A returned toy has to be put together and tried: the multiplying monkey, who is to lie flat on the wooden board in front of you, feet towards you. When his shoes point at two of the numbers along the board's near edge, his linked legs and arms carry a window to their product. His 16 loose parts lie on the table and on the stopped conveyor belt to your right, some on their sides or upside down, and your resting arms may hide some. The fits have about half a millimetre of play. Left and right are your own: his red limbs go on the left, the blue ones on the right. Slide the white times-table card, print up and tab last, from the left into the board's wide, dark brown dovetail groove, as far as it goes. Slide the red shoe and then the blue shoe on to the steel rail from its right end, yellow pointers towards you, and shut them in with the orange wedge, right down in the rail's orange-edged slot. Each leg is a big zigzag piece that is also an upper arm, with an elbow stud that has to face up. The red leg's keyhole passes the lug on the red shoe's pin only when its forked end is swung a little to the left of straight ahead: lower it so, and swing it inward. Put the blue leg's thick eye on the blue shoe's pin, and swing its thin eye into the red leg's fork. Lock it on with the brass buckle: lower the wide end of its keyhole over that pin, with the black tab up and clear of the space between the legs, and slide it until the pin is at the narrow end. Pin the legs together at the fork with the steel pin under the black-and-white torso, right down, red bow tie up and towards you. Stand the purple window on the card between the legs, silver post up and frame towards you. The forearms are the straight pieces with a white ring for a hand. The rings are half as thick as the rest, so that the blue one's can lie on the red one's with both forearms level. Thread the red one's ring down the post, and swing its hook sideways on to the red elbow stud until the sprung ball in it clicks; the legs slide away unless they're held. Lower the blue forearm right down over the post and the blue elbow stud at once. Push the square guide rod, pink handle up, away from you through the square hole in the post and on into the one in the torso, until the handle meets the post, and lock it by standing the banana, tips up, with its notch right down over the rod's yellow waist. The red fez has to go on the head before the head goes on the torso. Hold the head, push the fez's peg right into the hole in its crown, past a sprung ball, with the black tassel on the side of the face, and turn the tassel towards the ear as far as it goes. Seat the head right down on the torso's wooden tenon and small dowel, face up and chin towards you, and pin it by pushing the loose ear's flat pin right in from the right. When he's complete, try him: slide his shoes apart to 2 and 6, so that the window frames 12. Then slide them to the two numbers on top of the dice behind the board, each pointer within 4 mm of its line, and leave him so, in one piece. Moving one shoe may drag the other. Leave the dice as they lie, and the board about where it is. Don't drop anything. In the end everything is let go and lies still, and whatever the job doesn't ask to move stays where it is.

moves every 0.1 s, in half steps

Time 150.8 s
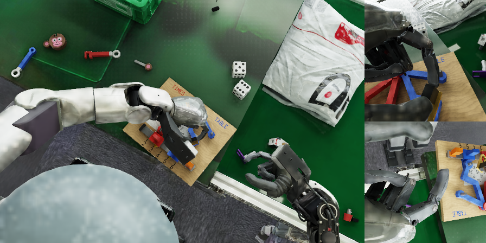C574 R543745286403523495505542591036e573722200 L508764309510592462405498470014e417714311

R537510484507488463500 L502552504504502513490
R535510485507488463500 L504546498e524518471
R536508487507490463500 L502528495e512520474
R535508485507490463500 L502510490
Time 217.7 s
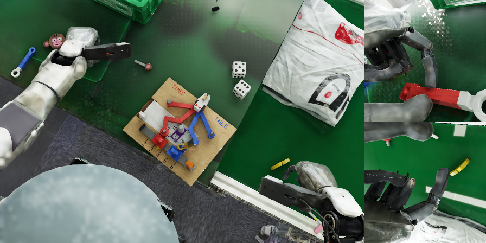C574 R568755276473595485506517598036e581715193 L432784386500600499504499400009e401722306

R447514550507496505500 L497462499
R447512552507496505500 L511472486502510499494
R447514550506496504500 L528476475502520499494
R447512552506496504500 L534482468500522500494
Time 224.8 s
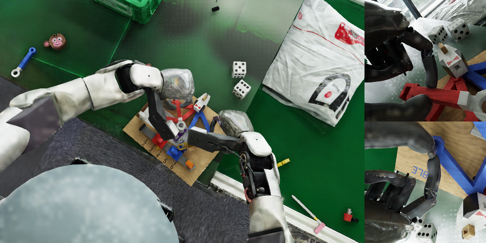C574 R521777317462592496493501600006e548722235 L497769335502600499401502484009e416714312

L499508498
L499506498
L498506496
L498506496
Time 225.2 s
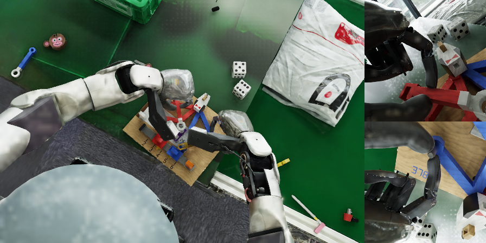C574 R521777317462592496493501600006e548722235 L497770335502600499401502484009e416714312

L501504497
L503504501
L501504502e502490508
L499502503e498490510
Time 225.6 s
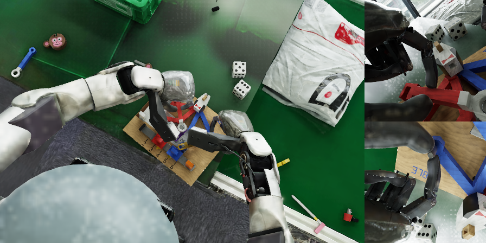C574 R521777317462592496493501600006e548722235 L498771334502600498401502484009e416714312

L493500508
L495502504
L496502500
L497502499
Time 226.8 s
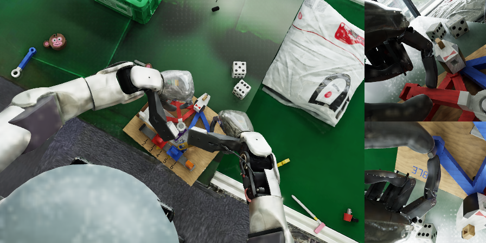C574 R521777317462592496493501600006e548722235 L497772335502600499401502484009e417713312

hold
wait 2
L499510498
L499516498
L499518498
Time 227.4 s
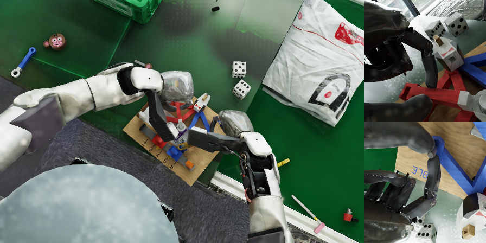C574 R521777317462592496493501600006e548722235 L497774335502600499401502484009e417714312

L500516500
L500512500
L499510498501496502495
L498510496501494502495
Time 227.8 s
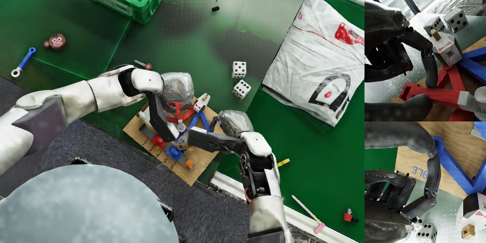C574 R521777317462592496493501600006e548722235 L497776335502600500402501482009e418714311

L498508496
L496506497500494500495
L496506497500490500495
L494506496498494501495
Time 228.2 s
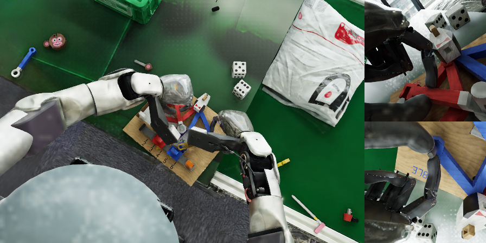C574 R521777317462592496493501600006e548722235 L496778334501600500402501478009e417715310

L497504499
L498500501
hold
hold
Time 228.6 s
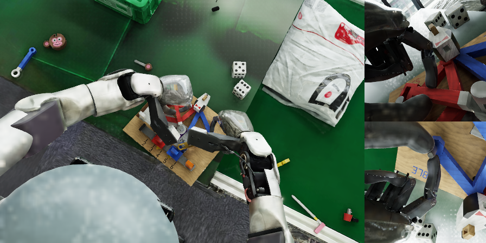C574 R521777317462592496493501600006e548722235 L496778334501600499402501478009e417716310

hold
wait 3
L499500498
L501498497
L499500498500496500495
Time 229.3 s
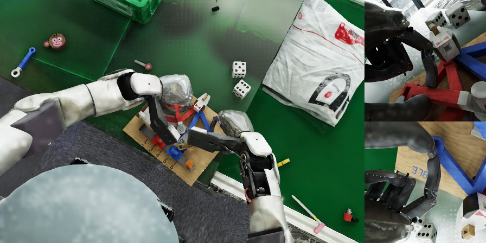C574 R521777317462592496493501600006e548722235 L496778334501600499402501478009e417716310

L496500497500492500495
L494500496500490500495
L495500498499490498495
L495502498499492498495
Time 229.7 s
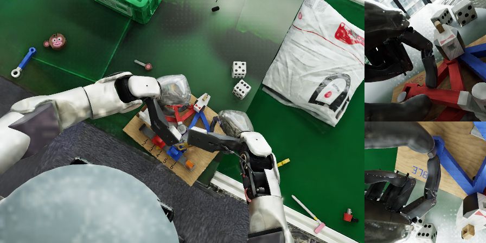C574 R521777317462592496493501600006e548722235 L495777334502600499404502471009e414717309

L495502498500492500495
L496500497500492500495
L496500497500490500495
L494502496500490500495
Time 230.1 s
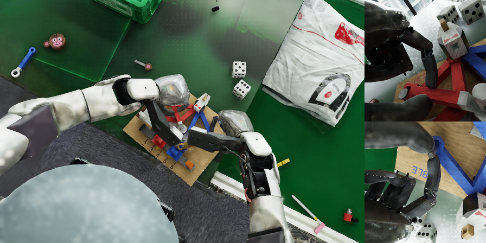C574 R521777317462592497493501600006e548722235 L495777334502600500407502464009e412719308

L493504495498492501495
L493504495498492501495
L496500495500492500495
L498500496
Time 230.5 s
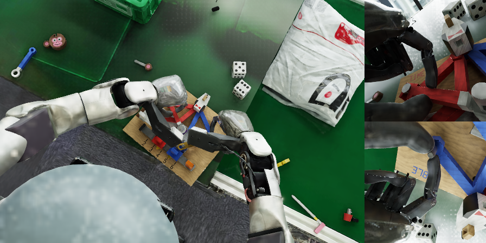C574 R521777317462592496493501600006e548722235 L494777333502600500409502459009e411720307

hold
hold
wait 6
R500500500500500500519 L500502500
R500500500500500500519 L501500502500504500495
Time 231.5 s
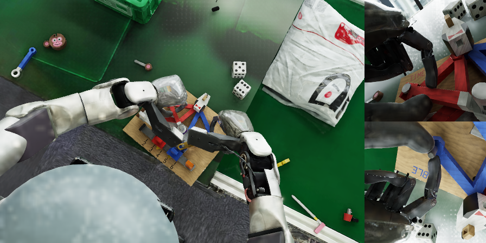C574 R521777317462592496493501600011e548722235 L494777333502600500409502459009e411720306

R500500500500500500510
hold
hold
hold
L501498502502502499520
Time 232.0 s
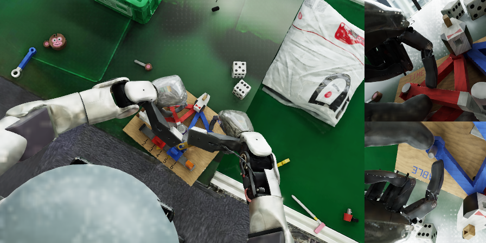C574 R521777317462592496493501600016e548722235 L494778333502600500408501460009e411720307

L501498502502500499520
L501498502500500500513
hold
hold
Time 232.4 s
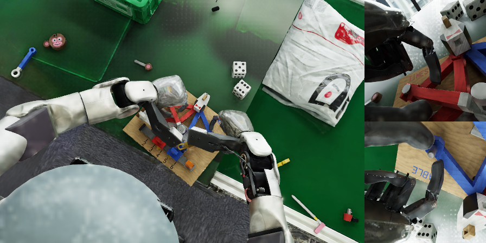C574 R521777317462592496493501600016e549722234 L494777333502600500408502460021e410720307

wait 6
R503482501 L498482501
R507462501 L498464501
R528458484499502498523 L478458509501490497525
R543464466496502497523 L453466514500482496525
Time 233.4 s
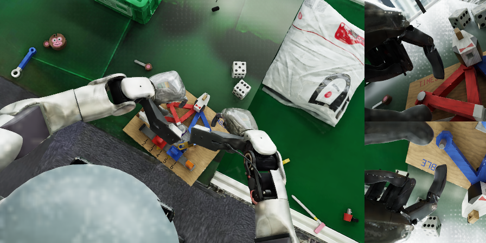C574 R524770316463593496493502600031e553722231 L491770334503600500410503456037e406720308

R542478467496502497511 L452482510500486496513
R543484464496504497500 L450492511498484496500
R547484455496506495500 L440494514497478495500
R555486449496506495500 L430496516497476495500
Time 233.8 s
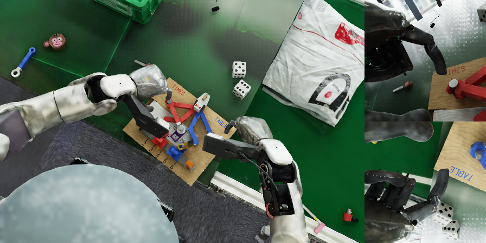C574 R533766308465593494496505600036e560724223 L480767337507600499417506444043e394722306

R534494468 L454500507498486496500
R535494467496502497500 L457500507498486496500
R542486458494504496500 L445494511497480495500
R556484451495506494500 L430494516497476495500e436496487
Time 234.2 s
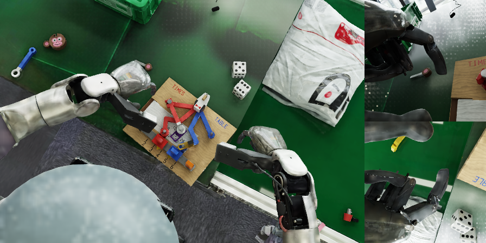C574 R541763300467594492498508600036e566723215 L470766340511599499426508434043e385723302

R534492468 L457498507498486496500e460494495
R534492468496502497500 L456498510501486497500
R542486458495504498500 L446492513499480494500
R556484451494506496500 L432496515497478495500
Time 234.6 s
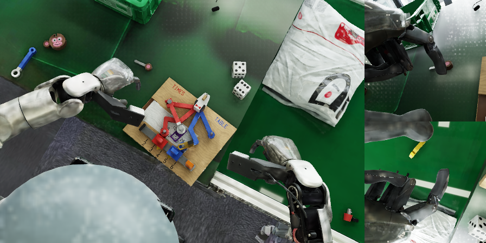C574 R549760293469594490500511599036e571722208 L460764343515599500435510424043e376722300

R534492468 L457500507499486498500
R534492468496502497500 L457498507499486498500
R542486458496504497500 L445492511497480495500
R555484449495506494500 L430494516497476495500
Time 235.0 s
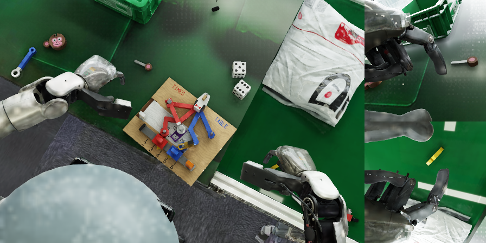C574 R556758286470595489503513599036e575720202 L451763345518598500444510418043e369721297

R533492466496502495500 L456500506498486496500
R534492468496502497500 L457502507498486496500
R542486458495504498500 L445498511497480495500
R553482450494506496500 L432500515498476496500
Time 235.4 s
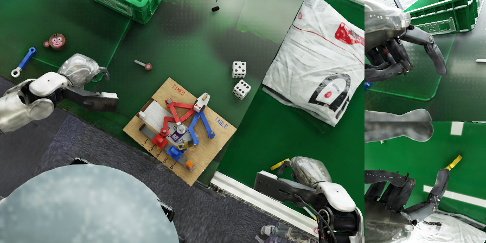C574 R566754277472595486506516598036e579717195 L439762348522598502458511410043e361720292

R534490468 L458502505499486498500e482502473
R512498488 L454504507498486496500e483502470
L443504510497480493500
L434508514497476495500
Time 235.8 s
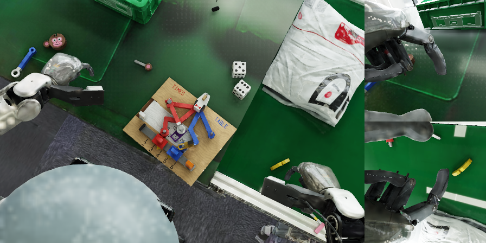C574 R569754275473595485507517598036e581715192 L429762351526597504471512405043e357719286

L433512513497476495500
L429514514497476495500
L431514513496476495500
L433516513496476495500
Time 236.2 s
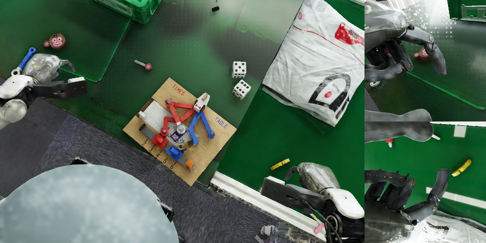C574 R569754275473595485507518598036e581715192 L415764354529595507488511401043e352717281

L431520513497476495500e491504469
L433520513497476495500e496506469
L435522512497476495500
L434522514497476493500
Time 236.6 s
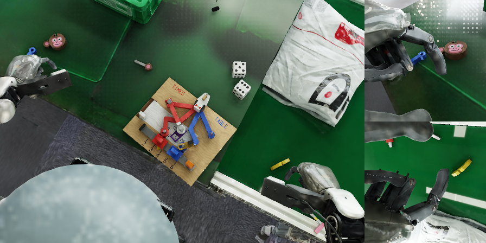C574 R569754275473595485507518598036e581715192 L401768358532594511506509401043e351718276

L435520513497476493500
L435520513497476495500
L434522514497476495500
L434520514497476495500
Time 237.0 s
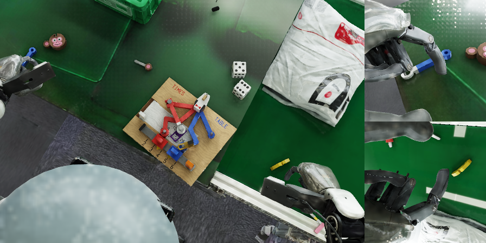C574 R569754275473595485507518598036e581715192 L389771361534593514522507403043e351718274

L435520513497476493500
L435520513497476493500
L440518514497478495500
L463510511501486497500
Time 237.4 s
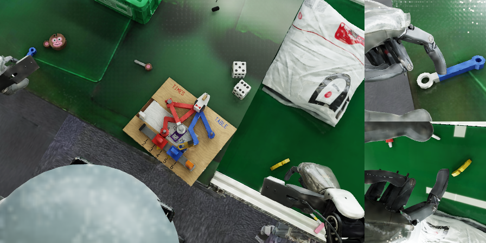C574 R569754275473595485507518598036e581715192 L375775364535592518539503408043e352719274

L471508509501490497500
L470508508500490496500
L470508508498488496500
L477506507499490498500
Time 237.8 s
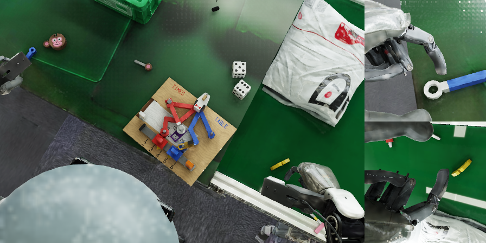C574 R569754275473595485507518598036e581715192 L369777366536591520546502411043e352720274

L483504506499492498500
L487504504501494497500
L488504503
L488504503499496498500
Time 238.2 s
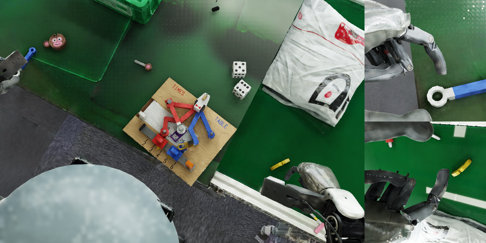C574 R569754275473595485507518598036e581715192 L367778366536591522549501413043e353720275

L488502503
L490502503500496500500
L490502503500496500500
L493500503
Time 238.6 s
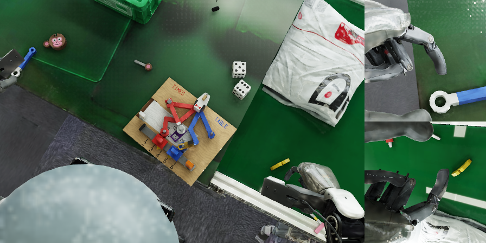C574 R569754275473595485507517598036e581715192 L365779367536591522551501414043e353720275

hold
hold
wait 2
L501512502502500499495
L503520501501500497495
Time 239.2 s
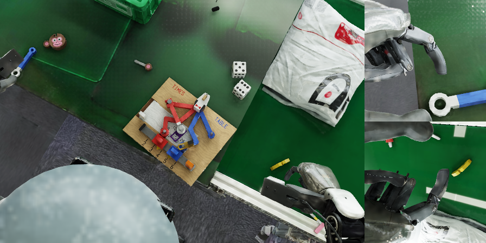C574 R569754275473595485507518598036e581715192 L364780367537590523551501414043e354720276

L506522499
L504518503
L504514503
L505512502
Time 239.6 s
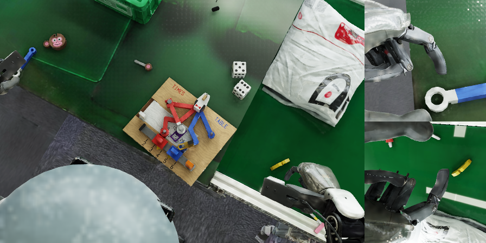C574 R569754275473595485507517598036e581715192 L365783368537590523551500414043e356722278

L504510500
L504510500
L505512502
L504508500502500499490
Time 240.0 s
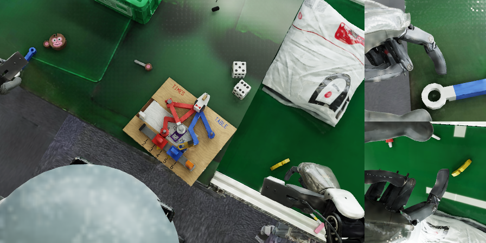C574 R569754275473595485507517598036e581715192 L365785368537590523551500414041e357722279

L504504500502500499490
L502504499500500500466
L502502499500500500470
L502502499500502500481
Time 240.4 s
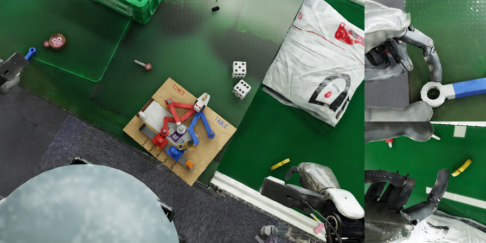C574 R569754275473595485507517598036e581715192 L365785368538590523552501414024e358723279

L502502499500502500481
L500500500498500501481
hold
L499500498
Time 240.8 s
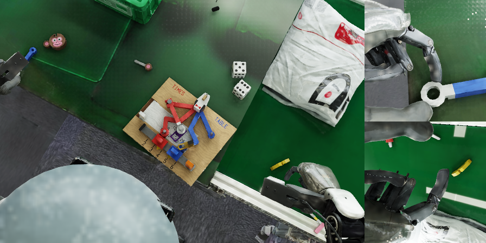C574 R569754275473595485507517598037e581715193 L365785368538590523551500414024e357722279

L499500498
L500502500
R477494518502498499500 L502484499
R452488534504496500500 L502468499
R436482547506492504500 L498458501
R459488531504494503500 L496474500
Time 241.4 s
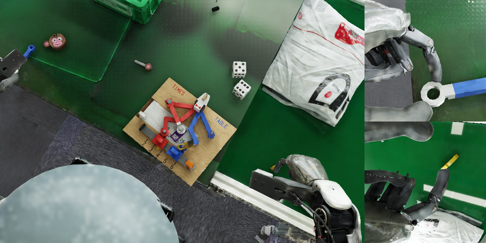C574 R561752280473595486504516599037e578718198 L366780368538590522551500414024e355721276

R462486532505496502500 L520480490504504498490
R452486539505496502500 L543476479505508496490
R436482547505494502500 L553474477504512494490
R459486531504496500500 L529486486500506496490
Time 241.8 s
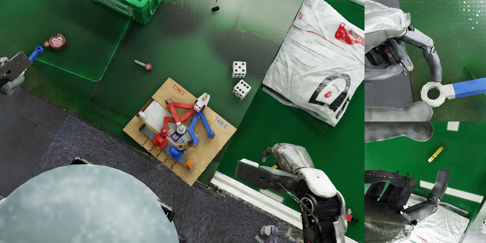C574 R552750287472595488502513599037e574720205 L374775365541589522546501411024e353720272

R459484531505496502500 L534490483500506496490
R454486538505496502500 L555488476504510494490
R440482547506494504500 L566488470504514494490
R460486533503496501500 L541494480502508495490e496498491
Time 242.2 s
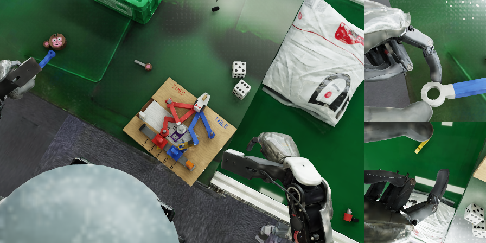C574 R543747293471595490499510599037e570722211 L384773360546587520539500408024e353721269

R459486531504496500500e490496534 L541492480502508495490
R452486539505494502500e486496540 L555486476502512495490
R444482545505494502500 L565486473504514494490
R462484532 L542492482503508496490
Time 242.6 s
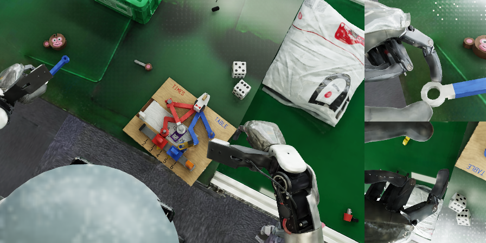C574 R534745300471595491496508600037e566722219 L395771356550585517531501405024e353721268

R459484531504496500500 L542492482502508495490
R452486539504494500500 L555488476504512494490
R439480545505494502500 L566486470503514492490
R460484533505496502500 L544490481502508495490
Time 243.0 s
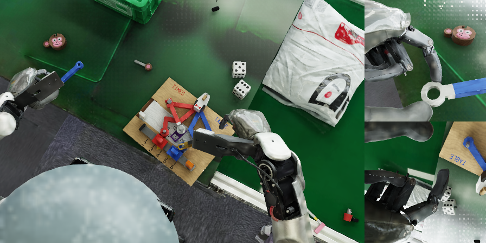C574 R525742307470595493493505600037e561721226 L405769351555582514523501403024e354722266

R460484533505496502500 L542490482502508495490
R452486539504496500500 L556488477504512494490
R439480545505494502500 L567484474505514491490
R459484531505496502500 L546488485504508494490
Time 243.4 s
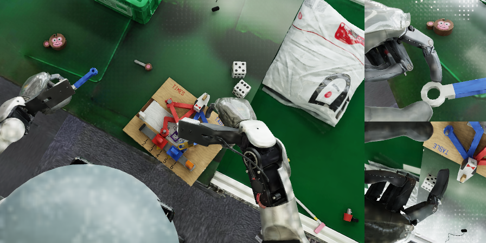C574 R516740314469595495490502599037e556720233 L416767346559580511515502401024e356724265

R459484531505496502500 L545488483502508495490
R451486537504496500500 L557486479504510494490
R439478543505494502500 L567484474503514492490
R458482532504494500500 L546488485502508495490
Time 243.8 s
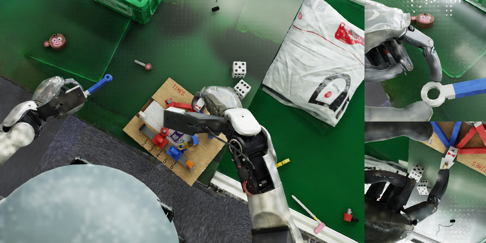C574 R507738320468595496487500599037e551717239 L426765341563578507508503400024e359726265

R482490513 L544486485504508494490
R497496504 L557486479504512494490
L567482474505514491490
L546486485504508494490
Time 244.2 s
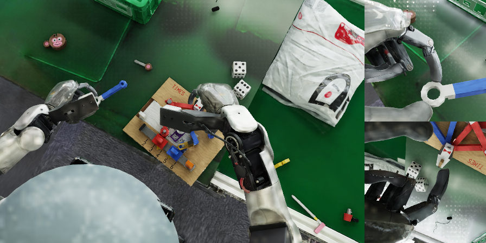C574 R506737321469595496486499599037e550716241 L437763337566575504500506400024e363728265

L546486485502508495490
L558486478504512494490
L567482474505514491490
L545486483502508495490
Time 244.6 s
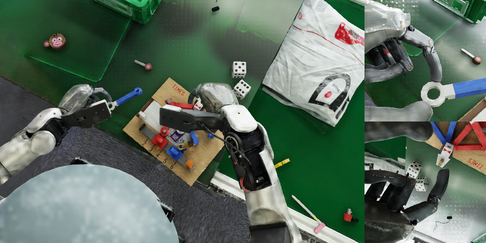C574 R506737321469595497486499599037e549716241 L448761332569573500492507401024e367730266

L546486485502508495490
L557486479503512492490
L567484474503514492490
L544488485502508495490
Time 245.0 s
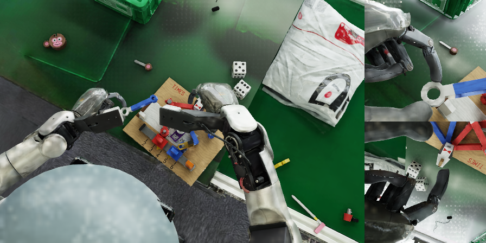C574 R506737321469595497486499599037e549716241 L459759328571570495484509402024e372732267

L546488485502508495490
L557488479504512494490
L566484475503514492490
L544488485502508495490
